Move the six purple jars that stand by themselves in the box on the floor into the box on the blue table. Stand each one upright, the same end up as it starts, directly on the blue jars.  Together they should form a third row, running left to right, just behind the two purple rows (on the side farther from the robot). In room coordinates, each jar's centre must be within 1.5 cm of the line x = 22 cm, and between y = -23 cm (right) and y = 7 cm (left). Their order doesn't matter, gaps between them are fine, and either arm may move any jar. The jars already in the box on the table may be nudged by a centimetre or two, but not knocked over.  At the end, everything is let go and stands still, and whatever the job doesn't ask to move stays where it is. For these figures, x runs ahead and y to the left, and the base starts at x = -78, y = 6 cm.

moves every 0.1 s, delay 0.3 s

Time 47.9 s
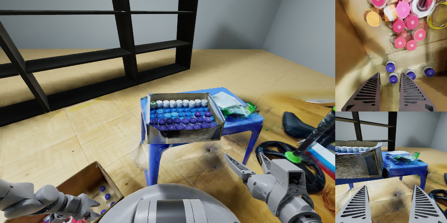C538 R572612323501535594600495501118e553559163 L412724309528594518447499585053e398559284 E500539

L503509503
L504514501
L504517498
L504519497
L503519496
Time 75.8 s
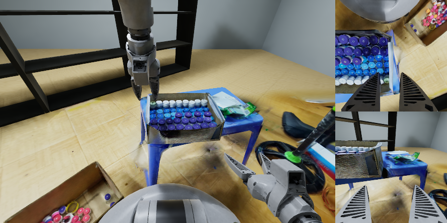C538 R572612323501535594600495501118e553559163 L478575365496596528400498493053e428465283 E500539

L449538489496501498500
L460552487496501499500
L468559487496500499500
L477565486496500498500
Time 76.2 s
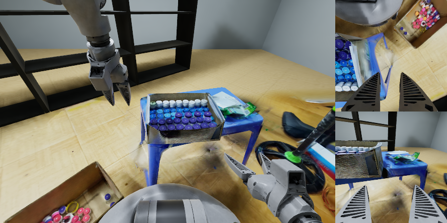C538 R572612323501535594600495501118e553559163 L452583362497597524400498495053e411471279 E500539

L482567487497500498500e477540510
L484569485497501499500e479542510
L484570483496501499500
L483568481497501499500
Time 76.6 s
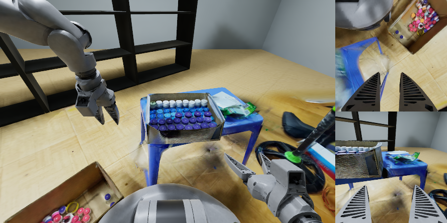C538 R572612323501535594600495501118e553559163 L439607357498598520400498497053e401483280 E500539

L479568480497501499500
L478566477498502499500
L475564476e484540496
L474561473499502499500e482539490
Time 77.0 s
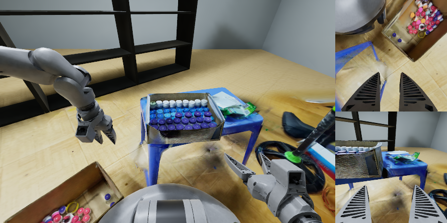C538 R572612323501535594600495501118e553559163 L432634352499599517400499500053e395498283 E500539

L472562468499503499500
L469560468500503500500
L468558468501503500500
L474561474503504499500
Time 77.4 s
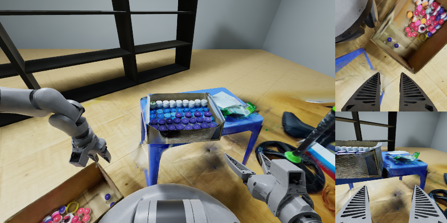C538 R572612323501535594600495501118e553559163 L422659343500599517400499506053e390512282 E500539

L479564479504504499500
L486561484504503499500
L492556487503503499500
L497551493504504499500
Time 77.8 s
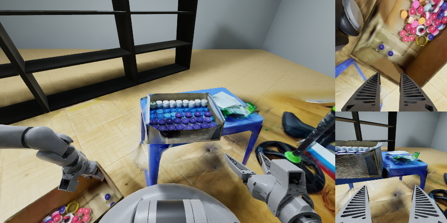C538 R572612323501535594600495501118e553559163 L411683333502598521401499513053e387524280 E500539

L500548497504504500500
L502543498504503500500
L505539500504503499500
L505533501503502499500
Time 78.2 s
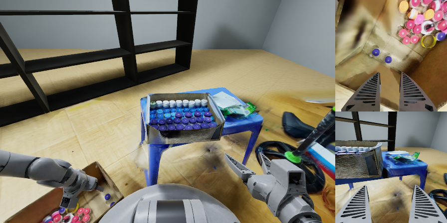C538 R572612323501535594600495501118e553559163 L408704329504596526402500518053e391539285 E500539

L504528501503502500500
L503520502e508522498
L503516501501501499500e506517497
L499510497
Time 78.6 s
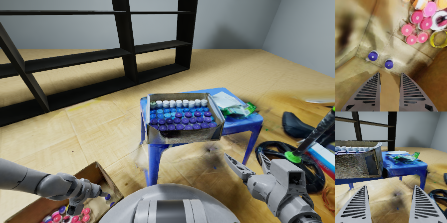C538 R572612323501535594600495501118e553559163 L410718330506595531402499522053e398552288 E500539

L498503500
L500499505
L500499505
L499499504
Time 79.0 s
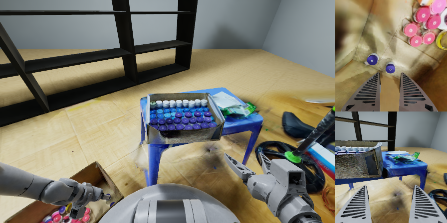C538 R572612323501535594600495501118e553559163 L411724329508594532403500523053e400558288 E500539

L499498504
L499499503
L499499502
L499499502
hold
